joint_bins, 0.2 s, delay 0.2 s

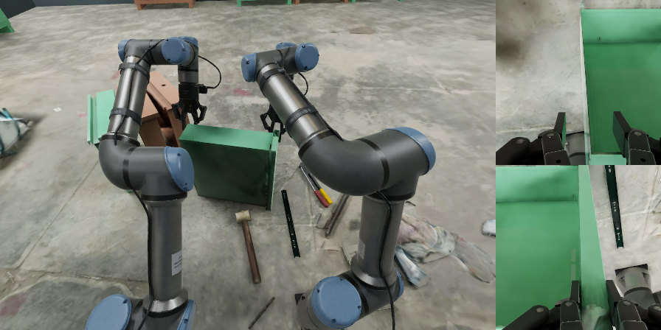R joints -73 -112 -58 -126 106 29, 517 -205 358, -49 13 -86, -27 -96 1, 26. L joints -95 -135 -21 -140 94 9, 614 130 356, -43 11 -89, -27 -96 1, 45. Camera -121 -63 912, 68 -4 -74, -7 -100 -1

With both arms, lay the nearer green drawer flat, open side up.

128 128 128 128 128 128 0 128 128 126 129 128 128 132
